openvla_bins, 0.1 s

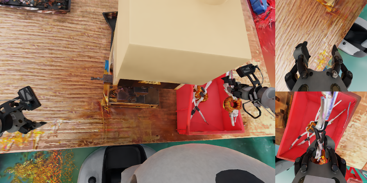R 429 -15 827, -37 -23 90, 91 -29 30, 16. L -360 81 643, 30 -8 95, 57 82 -11, 74. Camera 880, 22 -26 -94

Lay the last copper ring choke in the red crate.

128 127 129 128 129 130 0 128 128 128 128 128 128 158
